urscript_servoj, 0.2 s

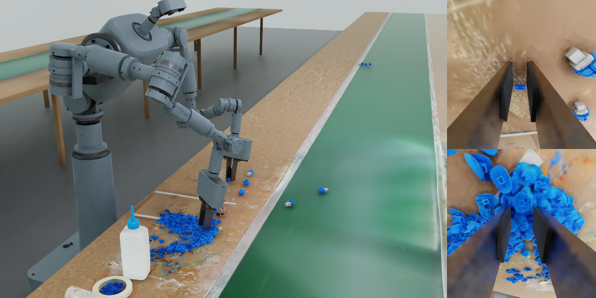R joints 38 80 -34 -74 96 65 19, 410 -250 27, -14 -13 -98, 70 -72 0, 26. L joints -141 -86 136 -112 -15 107 -128, 360 175 22, -4 -17 -98, 97 -23 0, 16. Camera 987 -1685 865, -31 89 -34, 94 33 0
servoj([0.6664, 1.3975, -0.5868, -1.2942, 1.6785, 1.1303, 0.3352]) # right
rq_move(181) # right
servoj([-2.4558, -1.5070, 2.3752, -1.9519, -0.2635, 1.8606, -2.2404]) # left
rq_move(210) # left

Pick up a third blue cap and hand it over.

servoj([0.6605, 1.3992, -0.5879, -1.2887, 1.6762, 1.1271, 0.3338]) # right
rq_move(184) # right
rq_move(219) # left
